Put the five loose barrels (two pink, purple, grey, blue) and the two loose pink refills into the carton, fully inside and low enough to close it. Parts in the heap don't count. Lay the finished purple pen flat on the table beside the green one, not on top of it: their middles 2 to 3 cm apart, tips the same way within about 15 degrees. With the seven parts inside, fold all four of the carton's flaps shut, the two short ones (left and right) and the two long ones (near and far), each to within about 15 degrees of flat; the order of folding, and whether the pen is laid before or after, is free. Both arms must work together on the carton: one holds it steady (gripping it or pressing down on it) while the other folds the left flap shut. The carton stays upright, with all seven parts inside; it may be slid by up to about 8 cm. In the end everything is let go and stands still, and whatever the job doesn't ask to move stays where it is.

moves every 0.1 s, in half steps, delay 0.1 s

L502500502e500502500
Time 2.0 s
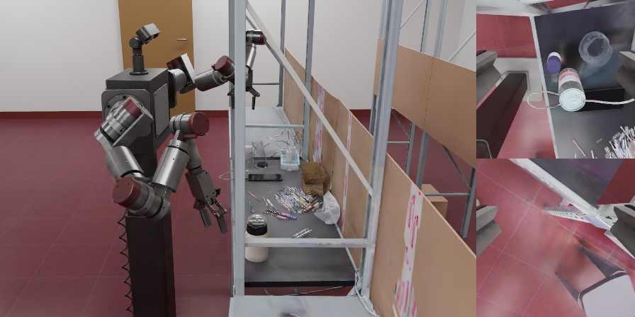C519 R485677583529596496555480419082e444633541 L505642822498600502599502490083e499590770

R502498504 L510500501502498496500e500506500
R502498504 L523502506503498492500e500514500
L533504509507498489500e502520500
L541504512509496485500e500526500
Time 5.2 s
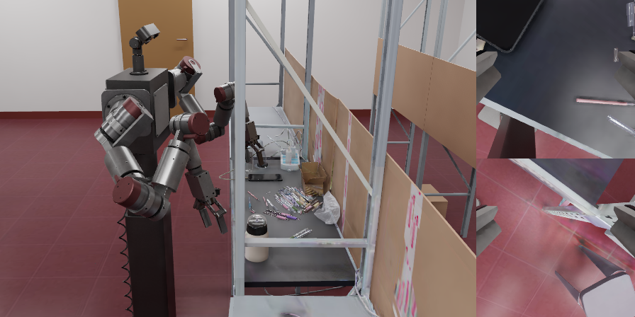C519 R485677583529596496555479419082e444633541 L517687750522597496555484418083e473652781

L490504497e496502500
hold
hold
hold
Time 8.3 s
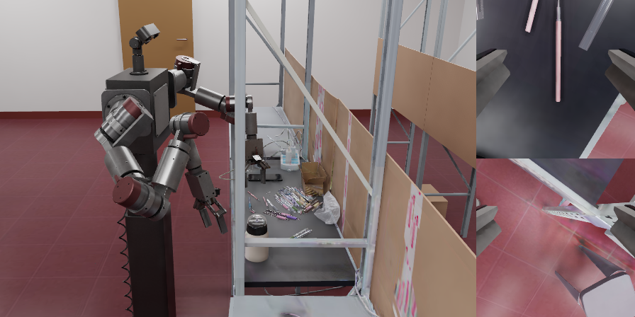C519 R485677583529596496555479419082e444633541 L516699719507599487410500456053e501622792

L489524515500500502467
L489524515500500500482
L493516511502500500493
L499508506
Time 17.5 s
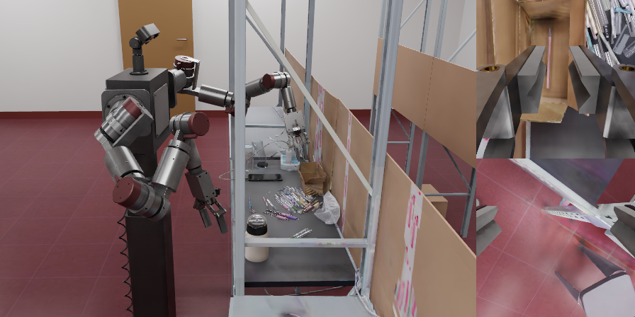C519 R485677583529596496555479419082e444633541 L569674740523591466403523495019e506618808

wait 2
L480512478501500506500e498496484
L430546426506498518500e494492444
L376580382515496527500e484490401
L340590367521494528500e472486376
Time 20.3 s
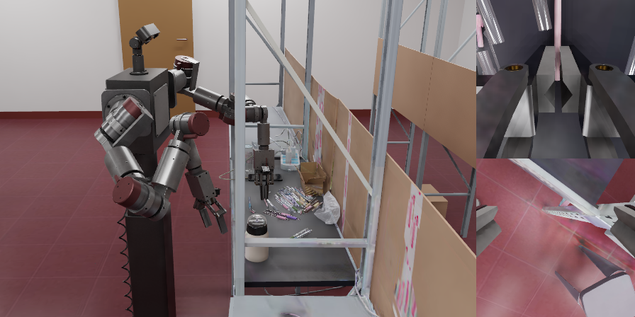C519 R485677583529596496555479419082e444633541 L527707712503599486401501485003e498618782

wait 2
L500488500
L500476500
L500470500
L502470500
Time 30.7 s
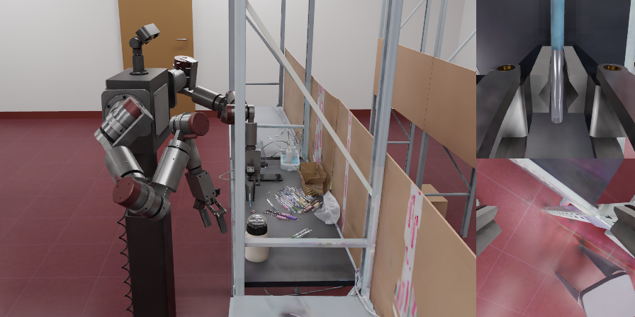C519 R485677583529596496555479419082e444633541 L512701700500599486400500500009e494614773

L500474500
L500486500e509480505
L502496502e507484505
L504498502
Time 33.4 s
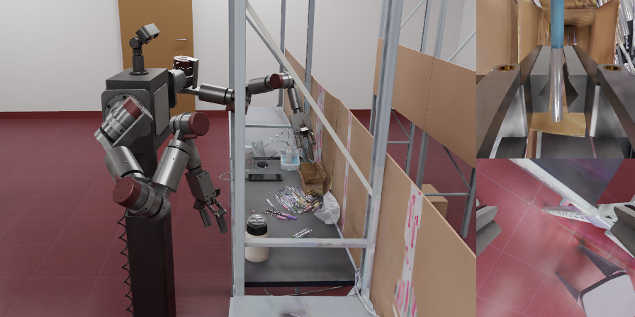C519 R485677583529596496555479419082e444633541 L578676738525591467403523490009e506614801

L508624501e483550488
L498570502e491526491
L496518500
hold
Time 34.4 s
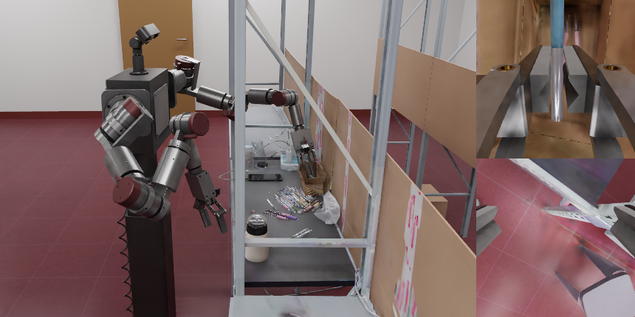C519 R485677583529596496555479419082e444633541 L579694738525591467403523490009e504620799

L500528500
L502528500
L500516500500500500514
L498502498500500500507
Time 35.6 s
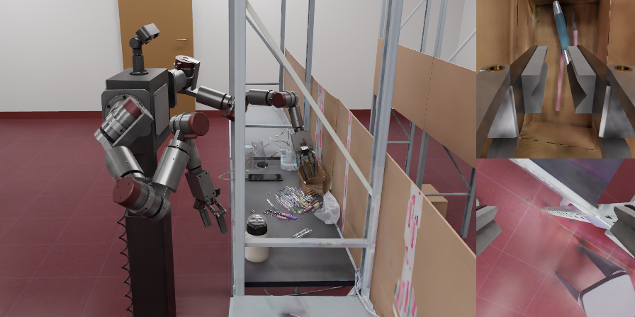C519 R485677583529596496555479419082e444633541 L579693737524591467403522491016e504620800

L494478501500500500508
L490474501500500500508
L490474501500500500506
L490474499
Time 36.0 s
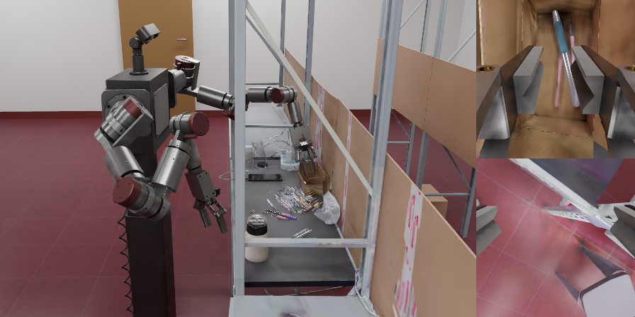C519 R485677583529596496555479419082e444633541 L577688737524591467403522490023e504619801

L488474499
L492480501
L498492502
hold
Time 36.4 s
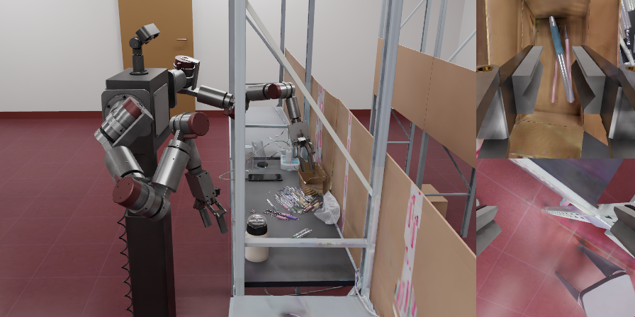C519 R485677583529596496555479419082e444633541 L575684737524591467403522491023e505619803

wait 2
L501486486500502496500e502494500
L497456452499504486500e504484500
L482436417498506480500e506472499
L454444404498510480500e506466499
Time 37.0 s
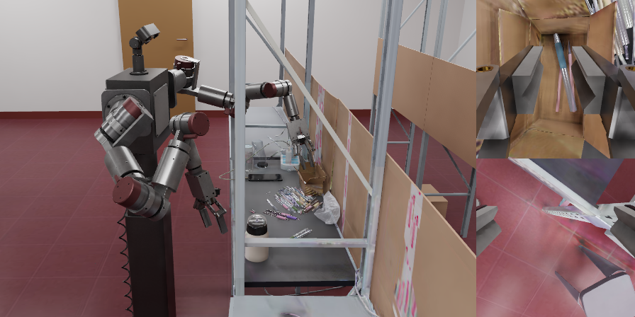C519 R485677583529596496555479419082e444633541 L573676727531589466405530492023e505616803

L438470420499512486500e506470501
L449490451501510494500e504480500
L478498482e502490498
L498498496
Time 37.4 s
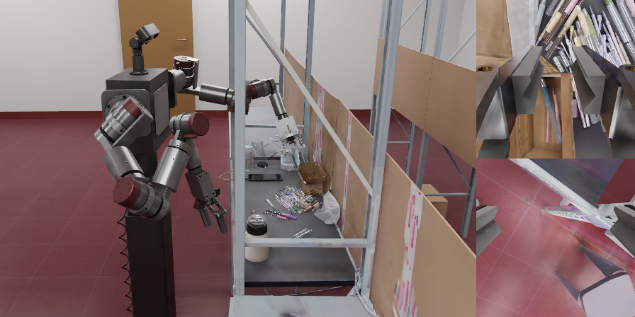C519 R485677583529596496555479419082e444633541 L564672716534587464407536497023e506612803

hold
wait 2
L484518485499496506500e497506488
L447556449494482523500e487518451
L401594413494470539500e471528410
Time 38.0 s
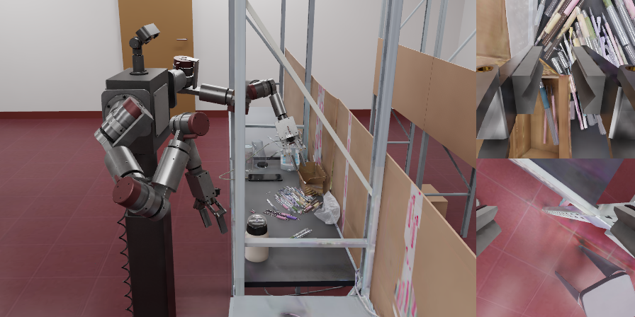C519 R485677583529596496555479419082e444633541 L561677712531588464405529489023e504613797

L367612397497466547500e457532390
L364600407498468542500e450528398
L404562439501482526500e463518435
L457526474501496510500e483508472
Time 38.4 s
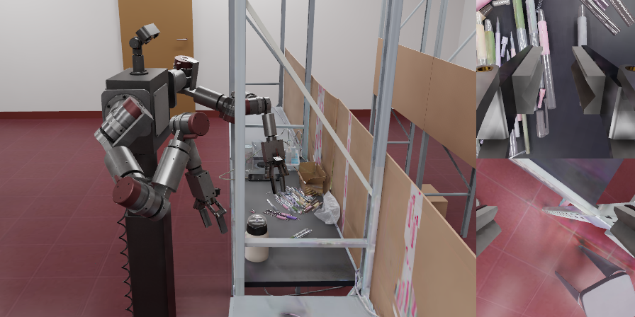C519 R485677583529596496555479419082e444633541 L536696694512594467405501468023e498617782

L487504491
hold
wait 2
L500512500
L500524500
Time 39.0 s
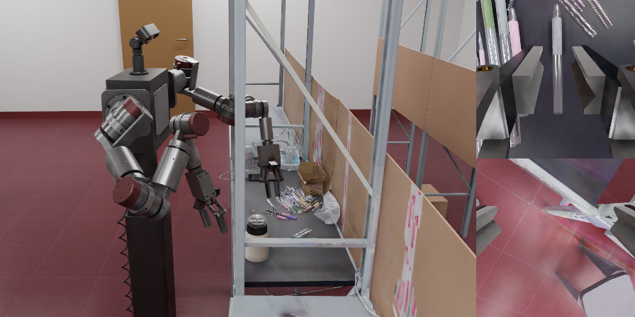C519 R485677583529596496555479419082e444633541 L535697693511594467405500467023e496619779

L498530502
L498528502
L498526500
L498524500
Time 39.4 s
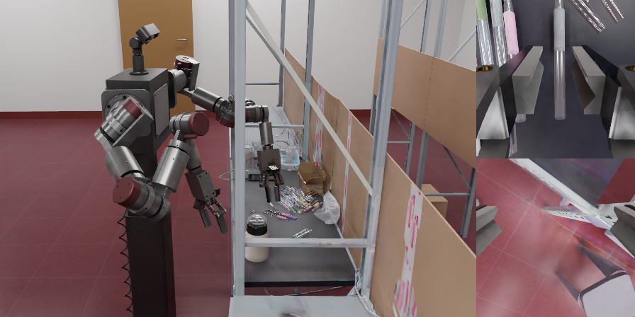C519 R485677583529596496555479419082e444633541 L535703694512594467406500467023e495621779

L498516500
L500510500e504492502
L500510500e504490502
L504504502500498498477
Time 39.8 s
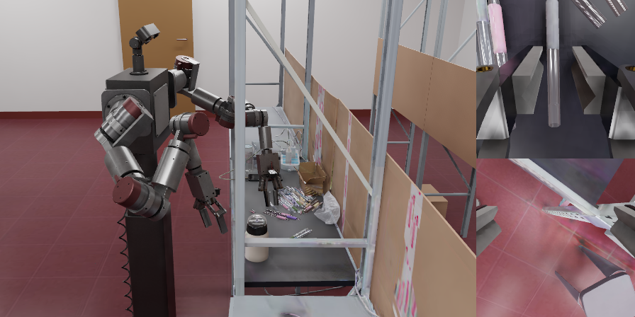C519 R485677583529596496555479419082e444633541 L534706693511594467405500468023e495621778

L502500502500498500477
L500500500500500500488
L500500500500500500492
L500500500500500500492
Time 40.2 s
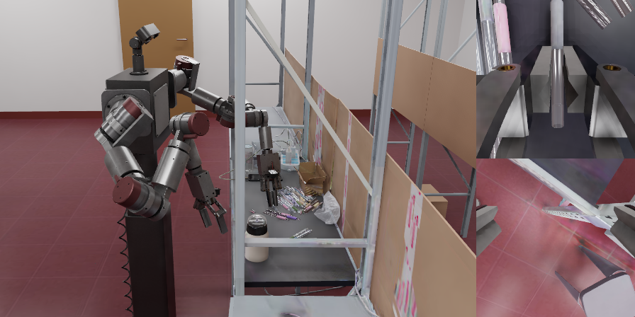C519 R485677583529596496555479419082e444633541 L535706694512594467406500467009e495621779

L500500500500500500492
L500488500
L500476500
L502470500
L502470500
L502470500
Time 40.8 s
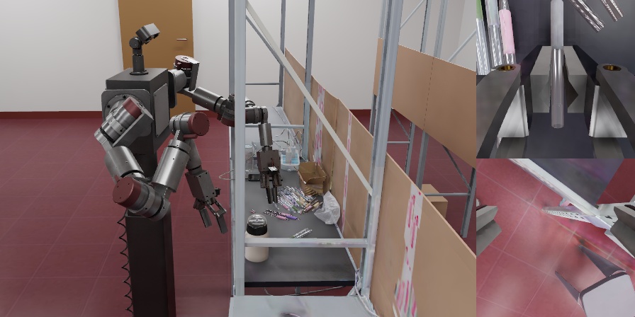C519 R485677583529596496555479419082e444633541 L535701694512594467406500467009e496618780

L502472500e508474503
L500486500e506480501
L502494500
hold
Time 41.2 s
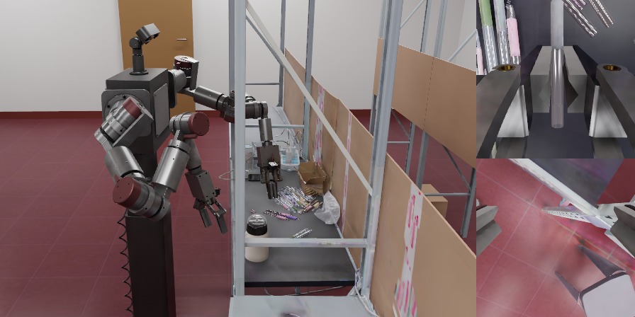C519 R485677583529596496555479419082e444633541 L535698694512594467406500467009e498615780

hold
L509496505500502498492e500498500
L530482517502504496492e505496508
L555466533501508492492e512492515
L575452549501510488492e517488528
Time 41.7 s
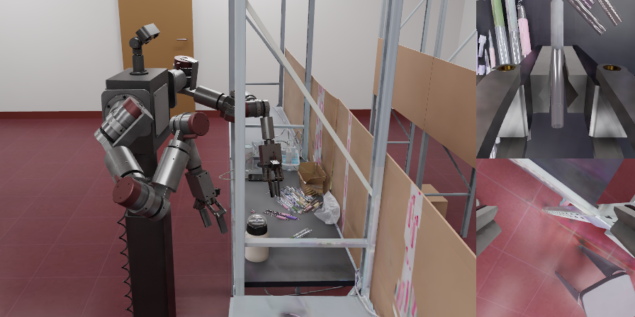C519 R485677583529596496555479419082e444633541 L539695696513594467405503470009e499615782

L593442569501512488492e522486538
L596436581501512488492e520486540
L598434593503512486492e521486546
L590438598503514486492e518486544
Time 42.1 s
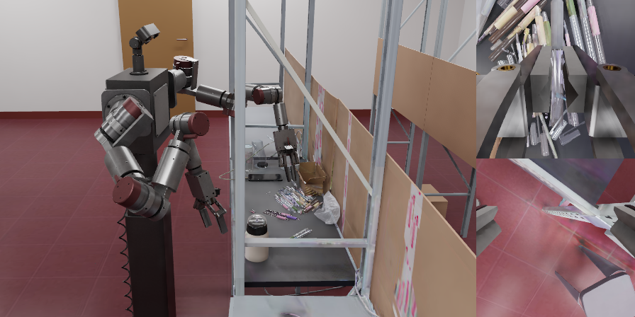C519 R485677583529596496555479419082e444633541 L560682713519592467403514482009e503612790

L578442599503512490492e516486545
L566450594503510492492e514486541
L550458579501508492492e512490535
L534470563501506494492e507494527
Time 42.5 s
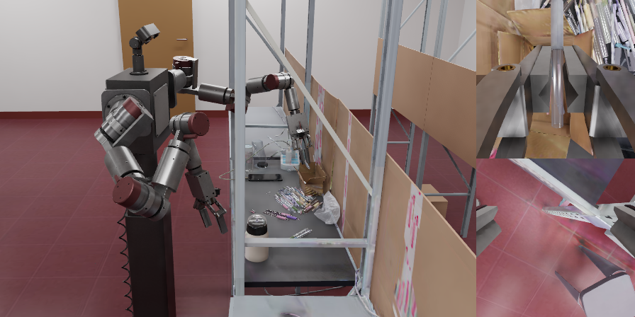C519 R485677583529596496555479419082e444633541 L574671733523592467403521492009e506610798

L520484538e503494514
L507494513e502496504
hold
hold
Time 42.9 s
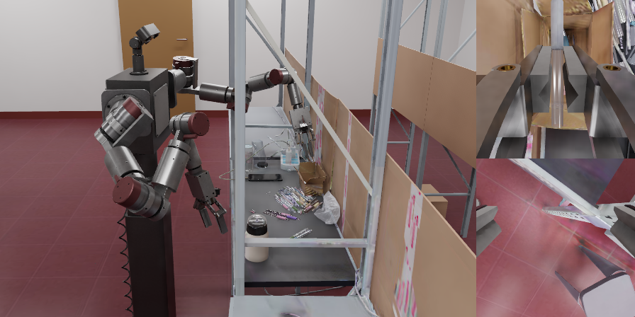C519 R485677583529596496555479419082e444633541 L576669737524591467403523493009e506611801

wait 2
L508546499e496520496
L514636499e485562493
L507660507e480572496
L497594506e488540497
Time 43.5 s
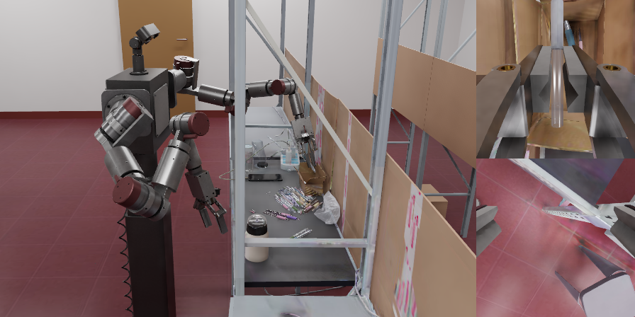C519 R485677583529596496555479419082e444633541 L579689738524591467403523493009e505616801

L496524502
hold
hold
hold
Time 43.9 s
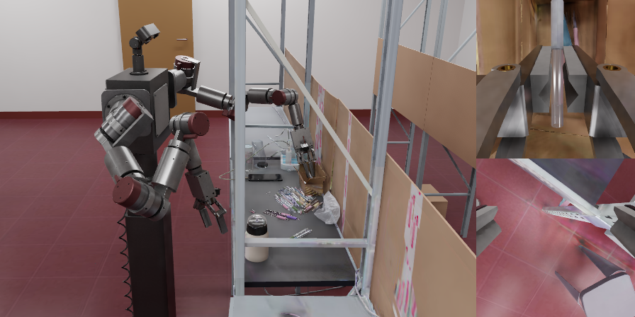C519 R485677583529596496555479419082e444633541 L578692738524591467403523493009e504620801

hold
L502512500
L502524500
L500528500
L502530500
L502528500
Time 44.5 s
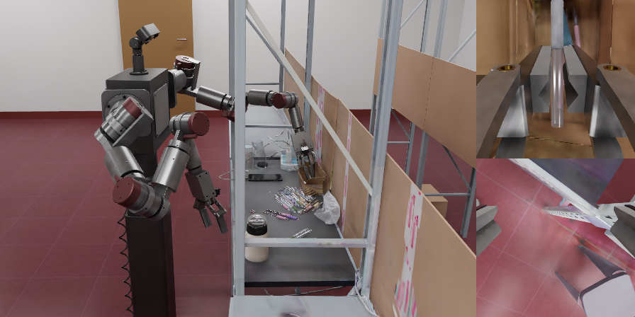C519 R485677583529596496555479419082e444633541 L579697738524591467403523493009e503621800

L500514498500502500514
L498504498500502500507
hold
hold
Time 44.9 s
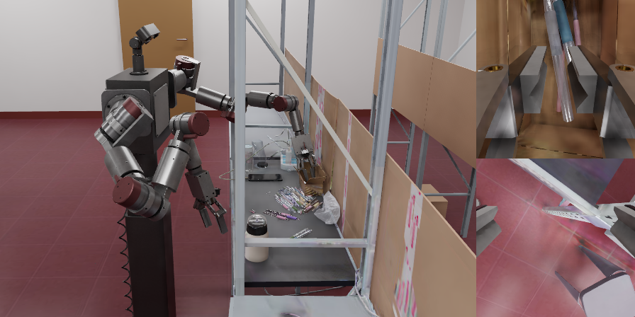C519 R485677583529596496555479419082e444633541 L579699738524591467403523494016e503622799

L500488500
L498476500
L498472500
L498472502
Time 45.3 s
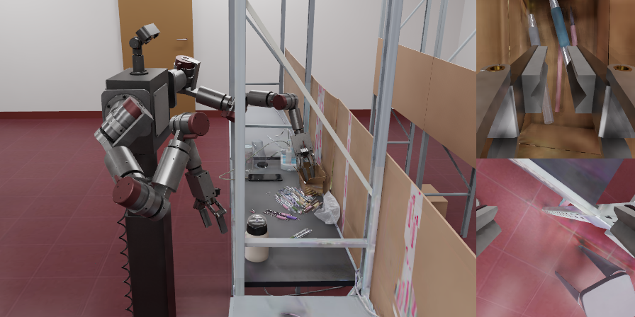C519 R485677583529596496555479419082e444633541 L578696738524591467403523494016e503621799

L498470500
L500476500
L496478500500500500506
L490476499500500500506
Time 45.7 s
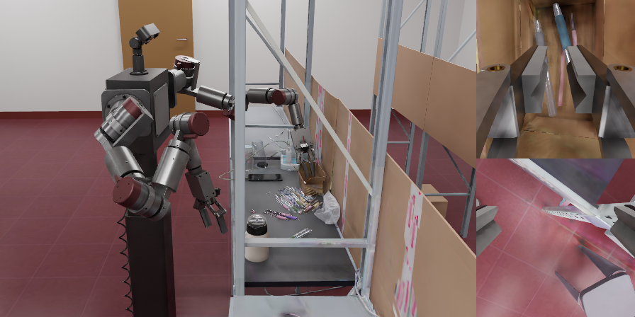C519 R485677583529596496555479419082e444633541 L578691738524592467403523494016e504619801

L488474499500500500505
L488474501
L490474501
L494482501
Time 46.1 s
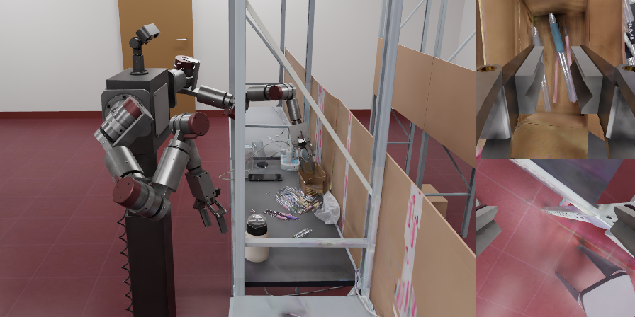C519 R485677583529596496555479419082e444633541 L575685737523592467403523494021e505619803

L498492500
hold
hold
hold
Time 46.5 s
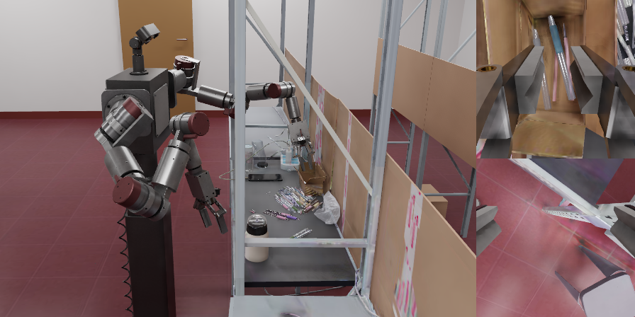C519 R485677583529596496555479419082e444633541 L575684737523592467403523494021e505618803

L500498500502500498500e500500502
L504488496507498491500e500498500
L507478489512498483500e500496496
L504470481516500474500e500496496
L495466470517500470500e499496494
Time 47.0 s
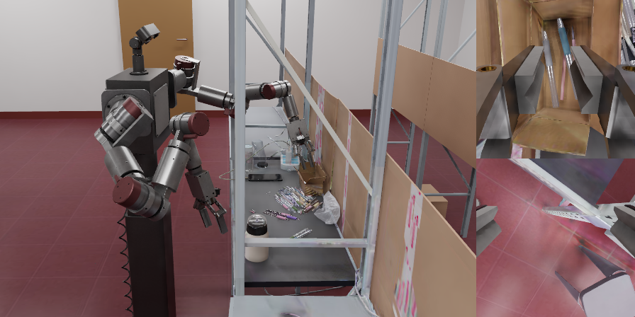C519 R485677583529596496555479419082e444633541 L576679735535590474406534494021e505618803

L482466458515504466500e499494492
L467472447511508467500e499496494
L454482444507510469500e499496492
L445492447506510475500e499498490
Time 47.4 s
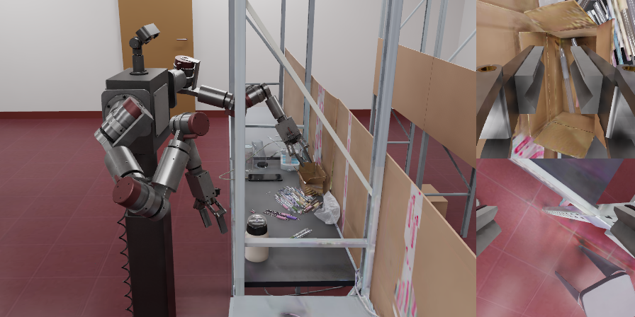C519 R485677583529596496555479419082e444633541 L570673725555581480417556500021e505617801

L441500454504510480500e499498490
L448504465501510486500e500500496
L466506479499508492500e500500500
L485504491e500500500
